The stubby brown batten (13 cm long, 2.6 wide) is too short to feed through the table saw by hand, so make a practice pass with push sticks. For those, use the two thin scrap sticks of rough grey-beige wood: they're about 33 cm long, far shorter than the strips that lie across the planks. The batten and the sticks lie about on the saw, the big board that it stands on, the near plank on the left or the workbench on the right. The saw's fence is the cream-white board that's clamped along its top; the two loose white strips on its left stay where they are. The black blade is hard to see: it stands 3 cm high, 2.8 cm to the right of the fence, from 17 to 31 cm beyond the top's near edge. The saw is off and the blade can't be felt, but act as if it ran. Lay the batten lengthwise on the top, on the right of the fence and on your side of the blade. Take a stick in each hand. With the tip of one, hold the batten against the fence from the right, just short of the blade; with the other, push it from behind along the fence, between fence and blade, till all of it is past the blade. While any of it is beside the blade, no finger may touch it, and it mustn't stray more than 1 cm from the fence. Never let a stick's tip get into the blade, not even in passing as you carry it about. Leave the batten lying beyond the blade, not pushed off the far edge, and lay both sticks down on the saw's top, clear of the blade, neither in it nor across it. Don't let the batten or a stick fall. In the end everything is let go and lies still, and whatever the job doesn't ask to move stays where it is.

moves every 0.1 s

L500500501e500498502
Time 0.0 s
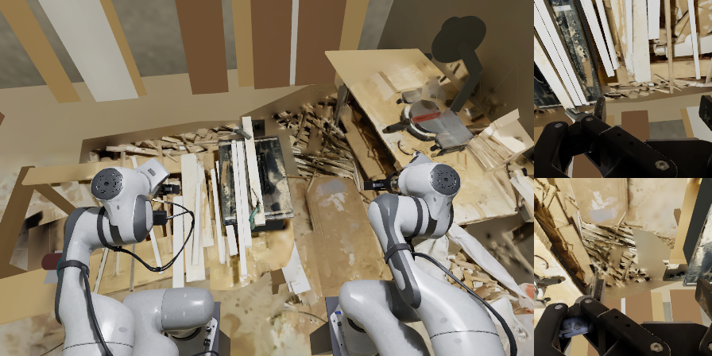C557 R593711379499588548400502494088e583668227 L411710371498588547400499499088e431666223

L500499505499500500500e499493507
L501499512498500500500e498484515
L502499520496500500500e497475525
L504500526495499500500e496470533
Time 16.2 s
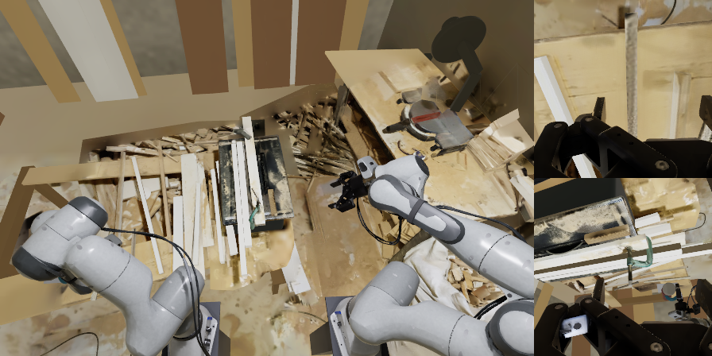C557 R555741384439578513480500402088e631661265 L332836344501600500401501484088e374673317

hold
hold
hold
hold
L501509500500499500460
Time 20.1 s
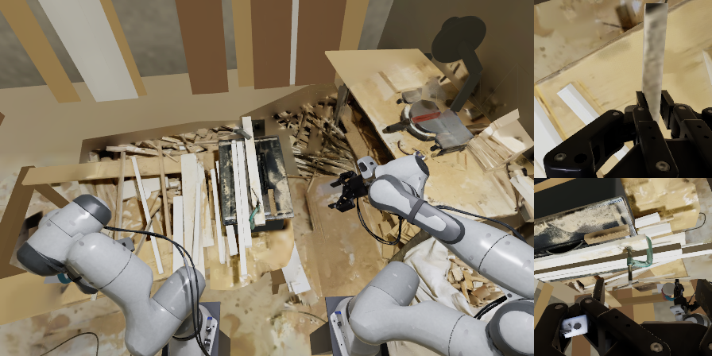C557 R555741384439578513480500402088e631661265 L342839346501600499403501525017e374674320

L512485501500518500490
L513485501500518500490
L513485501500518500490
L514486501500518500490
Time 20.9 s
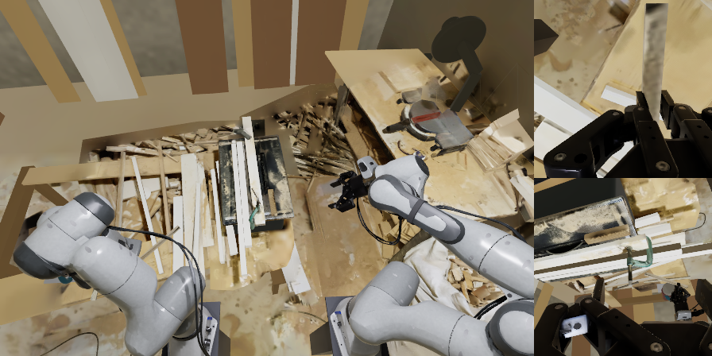C557 R555741384439578513480500402088e631661265 L353829348501600499430501571017e382664315

L514490501500518500490
L515490502500518500490
L516491501500518500490
L510495500500511500490
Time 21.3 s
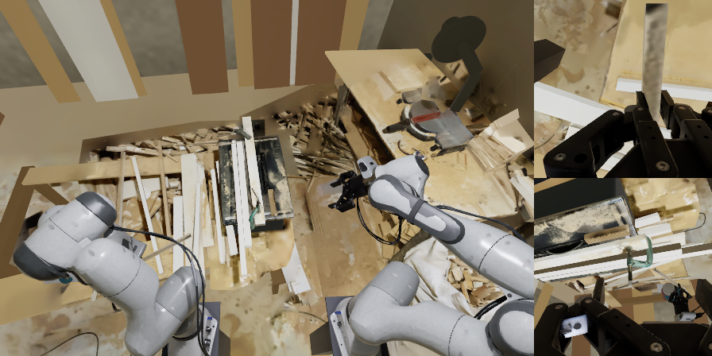C557 R555741384439578513480500402088e631661265 L359825349500600499450501587017e385660314

L508496500500508500490
L508496502500510500490
L510495502500510500490
L507496500500507500490
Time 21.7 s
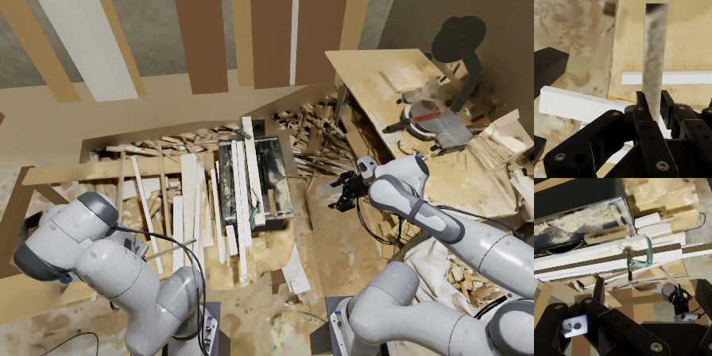C557 R555741384439578513480500402088e631661265 L362823350500600499462501592017e387659313

L505497500500506500490
L506497501500506500490
L507496501500507500490
L507496500500507500490
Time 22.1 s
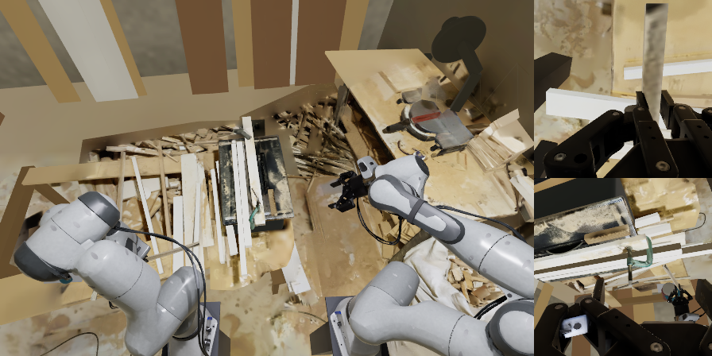C557 R555741384439578513480500402088e631661265 L365822350500600499471501596017e388658313

L504498500500504500490
hold
hold
hold
hold
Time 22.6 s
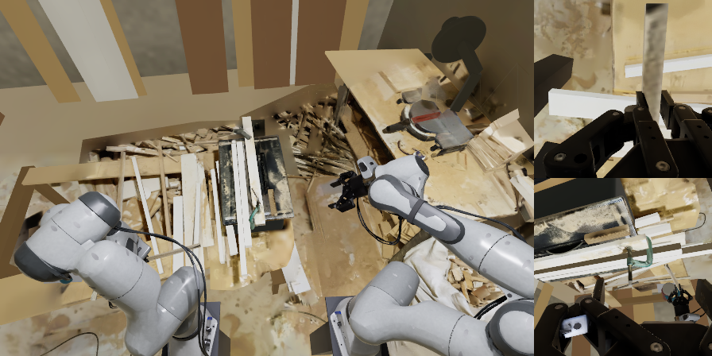C557 R555741384439578513480500402088e631661265 L366822350500600499473501596017e389657312

R500500502e498498501
R501498508501501497500e493493505
R500495516502501494500e486485512
R497492524502501491500e478478519
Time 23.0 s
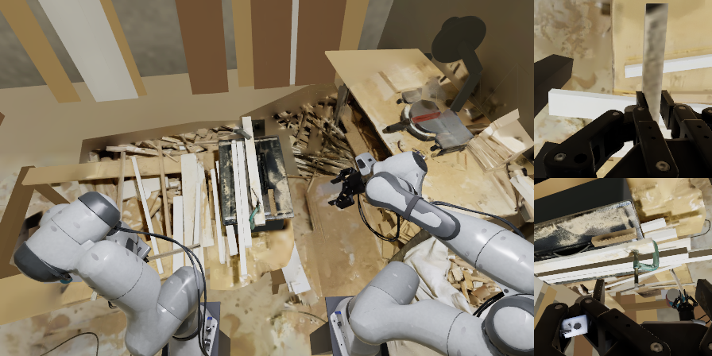C557 R556740388443581515479504402088e626657268 L366822350500600499473501596017e388657312

R492490531502501490500e470473527
R484487538504501489500e463471533
R473487540505499488500e455472536
R460490540505498487500e448474540
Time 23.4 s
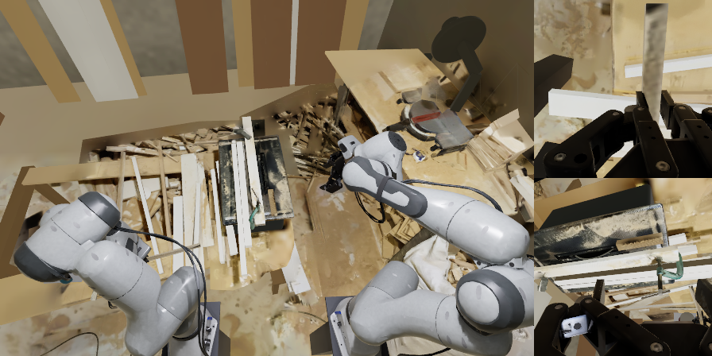C557 R547736403458588520482513403088e610646281 L366822350500600499473501596017e388657312

R444494540504496488500e442479545
R427501536505494489500e436485547
R413510529504492491500e433493546
R401521518503491493500e431501544
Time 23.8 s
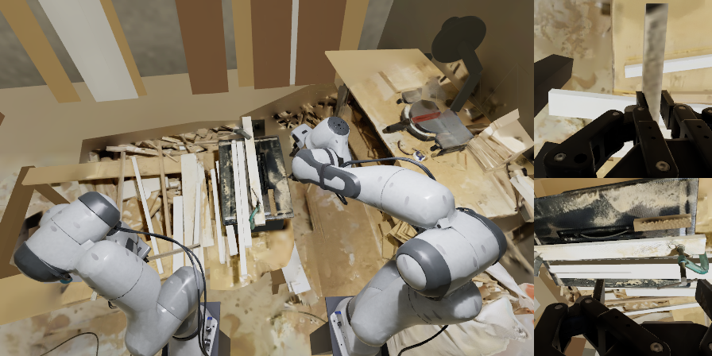C557 R515739414469593522495522402088e584641299 L366822350500600499473501596017e388657312

R392532506501489495500e430510543
R386544492500488497500e431518540
R386553478497489499500e434525536
R390558465496490501500e437531531
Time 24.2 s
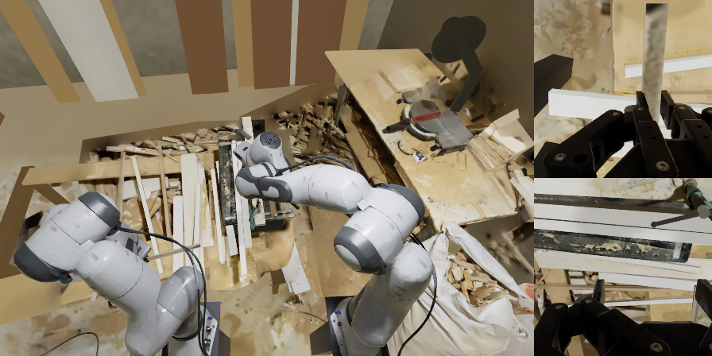C557 R468759406470594514514519403088e556649314 L366822350500600499473501596017e388657312

R398560455494490502500e443535526
R410560449493492503500e450537522
R420556444492493504500e456537517
R433550444492495504500e464535513
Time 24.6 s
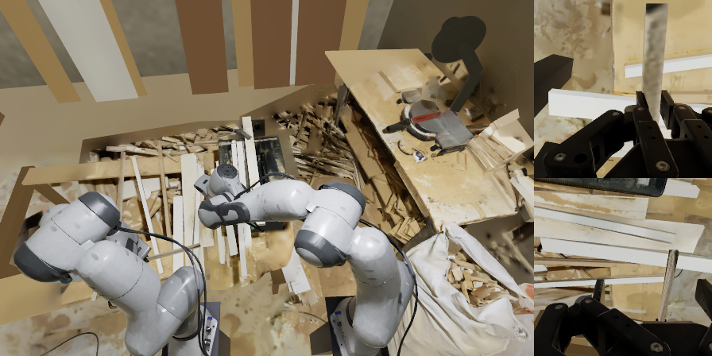C557 R432785381466594499525509404088e535663322 L366822350500600499473501596017e388657312

R448542450492497503500e471531510
R460532459493498503500e478526507
R471522470495498503500e485519504
R483511483498499502500e492511502
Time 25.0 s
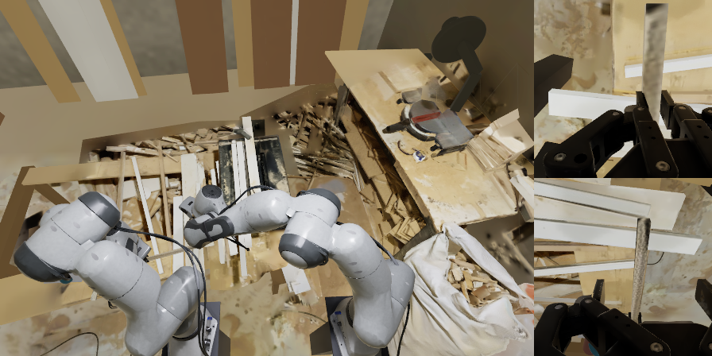C557 R418799364463592489528500404088e526673325 L366822350500600499473501596017e388657312

R494502496e498503500
R499497502
R500497502
R500497501
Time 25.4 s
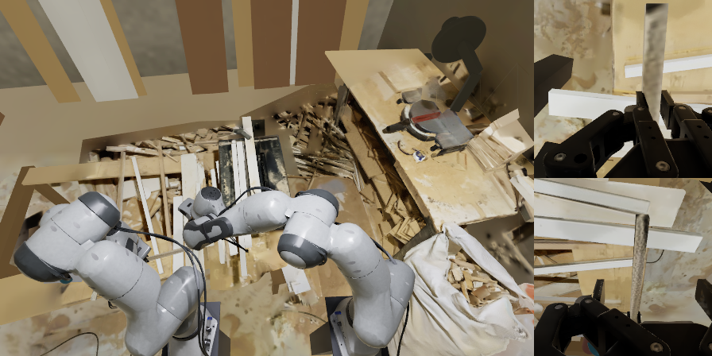C557 R417799364463592489528500404088e526674325 L366822350500600499473501596018e388657312

R500497501
R500497501
R500498501
hold
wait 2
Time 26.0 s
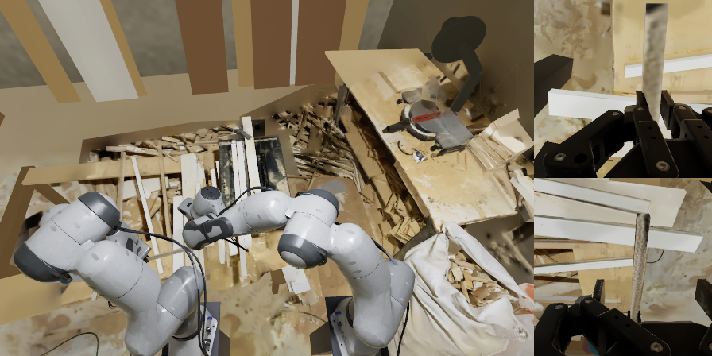C557 R417799364463592490528501404088e525675325 L366822350500600499473501596018e388657312

R495509498500500500460
R490519497500500500460
R484528497500500500460
R483528498500500500469
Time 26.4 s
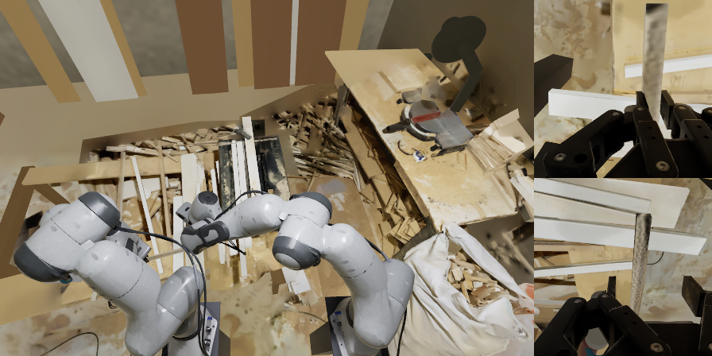C557 R413806362463592489529500404062e522680326 L366822350500600499473501596018e388657312

R484525498500500500478
R486522498500500501487
R490516499
R493513500
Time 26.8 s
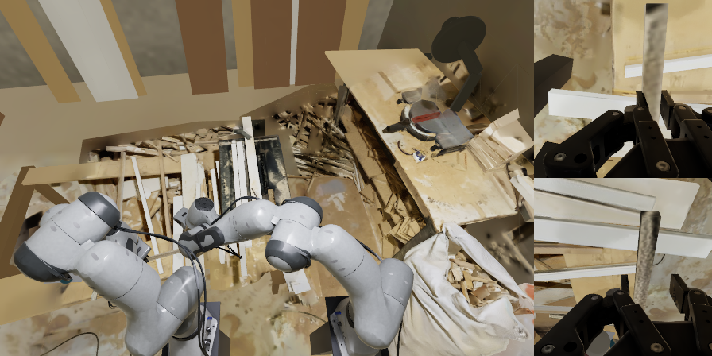C557 R409814361463592489528500404044e517688326 L366822350500600499473501596018e388657312

R493510500
R493513499
R493512499
R495508500
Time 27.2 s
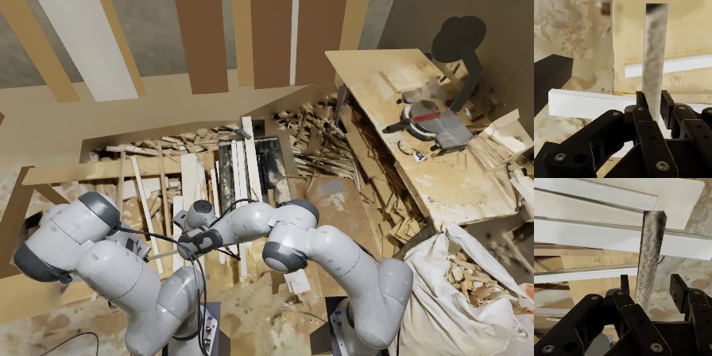C557 R407819361463592489529500404044e516692327 L366822350500600499473501596018e388657312

R496506500
R497507500
R496508500
R495508500
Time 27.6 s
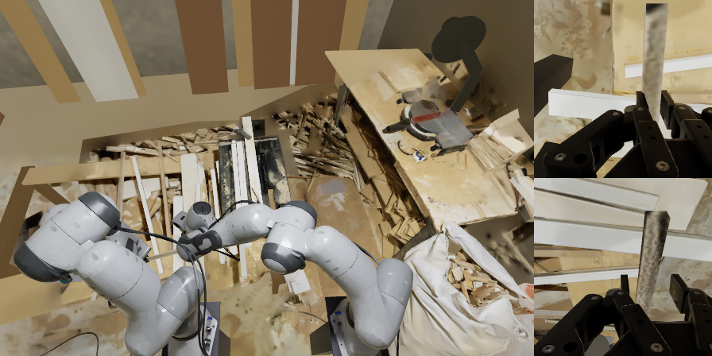C557 R406821360463592489529500404044e515694327 L366822350500600499473501596018e388657312

R496506500
R498503501500500500460
R499501501500500500460
R499500501500500500460
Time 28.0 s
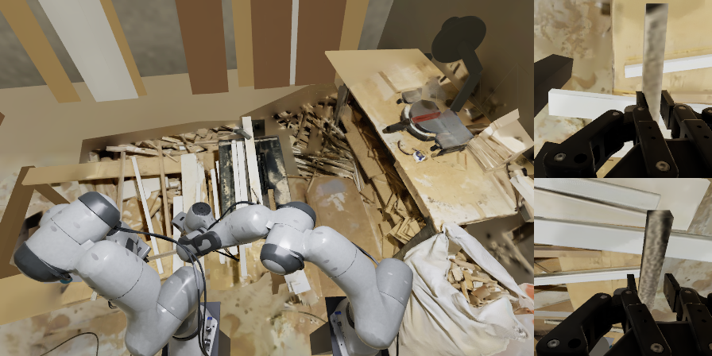C557 R405822360463592489529500404028e514695327 L366822350500600499473501596018e388657312

R499501501500500500468
R499501501500500500478
R500501500500500500483
R500501500500500500483
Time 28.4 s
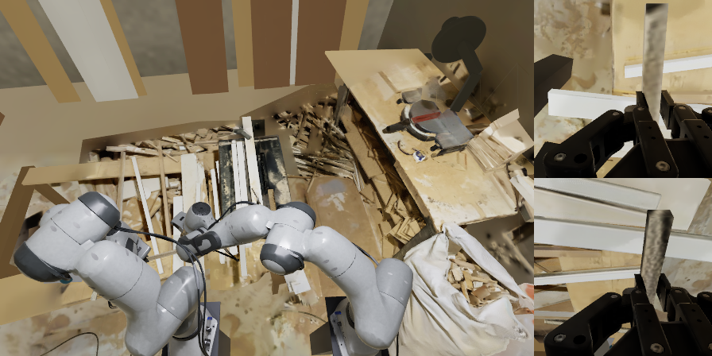C557 R405822360463592489529500404017e514696327 L366822350500600499473501596017e388657312

R500500500500500500483
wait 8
L500499500500500500529
L500499500500500500529
L500499500500500500529
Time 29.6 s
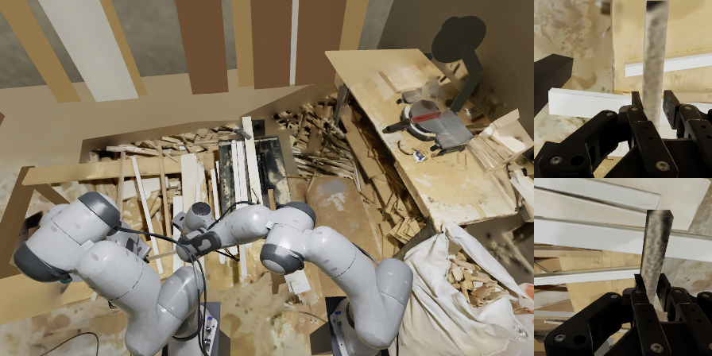C557 R405822360463592489529500404017e514696327 L366822350500600499473501596030e388657312

L498500500500500500520
L498501500500500500512
hold
hold
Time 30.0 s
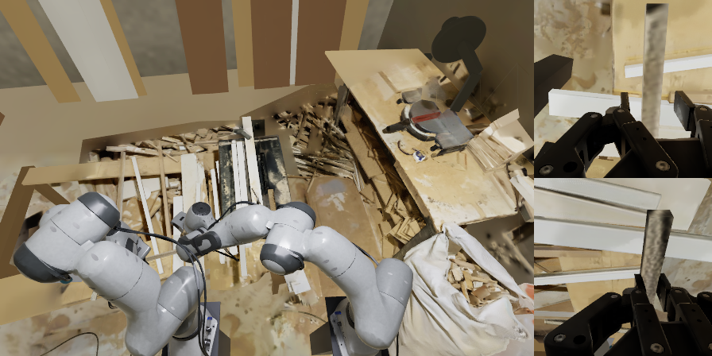C557 R405822360463592489529500404017e514696327 L366822350500600499473501596047e389657311

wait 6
L496490499
L492480497
L483472493500499500540
L480473490500498500540
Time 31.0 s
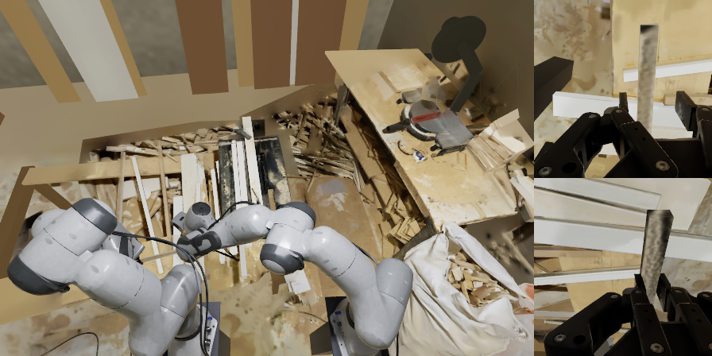C557 R405822360463592489529500404017e515695327 L360814349500600499472501596053e391653304

R508494501500502500490 L480484492501493498539
R517487502500505500490 L481492492503488497530
R524480503500506501490 L480498492504488497522
R525479501499506501490 L478500491504489497514
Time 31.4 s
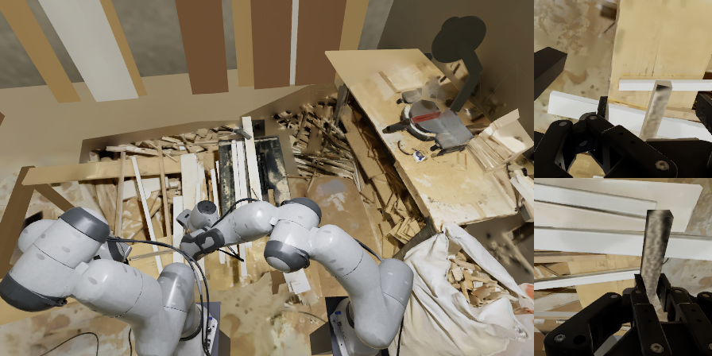C557 R411817362462592492522500402017e518688326 L352811345503600503457498590086e390652297

R523482501499506501490 L478502493503489497505
R523483502500506501490 L478502493503489497500
R523481502500506501490 L479503492503489498500
R524481501499506501490 L479503492503490498500
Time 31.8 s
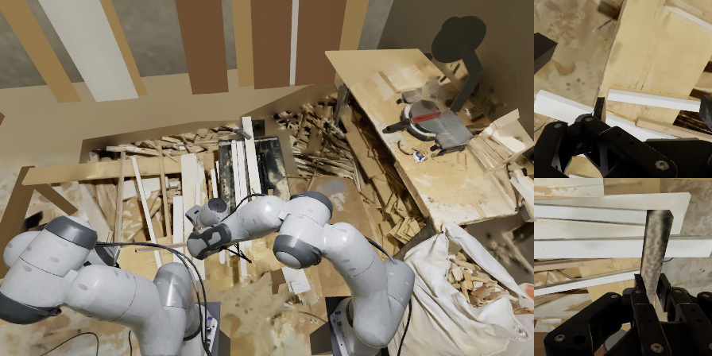C557 R420809363460592495513500401017e524678326 L343812341505600508443496582088e385654292

R524481502499507501490 L479505492503490498500
R523481502500507501490 L479506492503490498500
R523482501500506501490 L480508491503489497500
R523481501500505501490 L480508492504488497500
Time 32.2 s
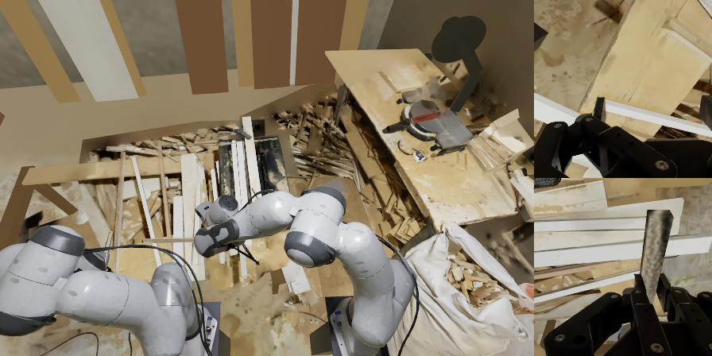C557 R429802365459591498504500400017e530669324 L334815337506599514430495571088e379658288

R524481503500505500490 L480509492504487497500
R523481502500505500490 L480510491504487497500
R522481501499506501490 L480510492504488498500
R523482502499506501490 L480510492504488498500
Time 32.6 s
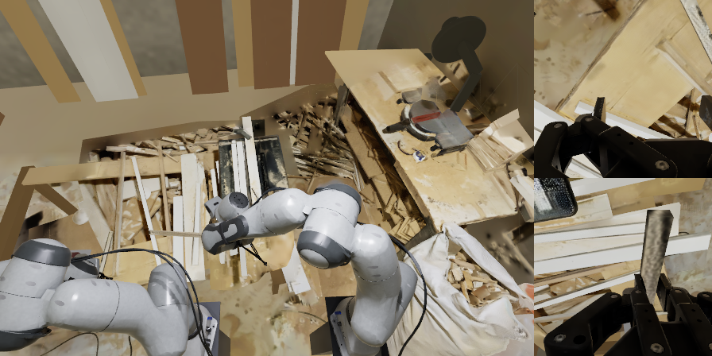C557 R438794367458591501495499400017e537661321 L326819333507598520418494556088e373663282

R524481504500506501490 L481511492503488498500
R522480502500507500490 L482512492503488497500
R522480501500507500490 L481512492503488498500
R523482502500506500490 L481512491503489498500
